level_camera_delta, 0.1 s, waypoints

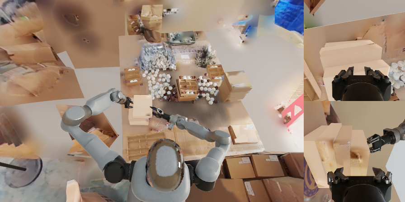R -9 1262 657, -89 0 45, 0 -100 0, 87. L -161 1248 688, 34 91 23, 0 -25 97, 33. Camera 1422, 0 86 51, 100 0 0

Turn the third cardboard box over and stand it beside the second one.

R500499500499500499501 L502500500500500500502
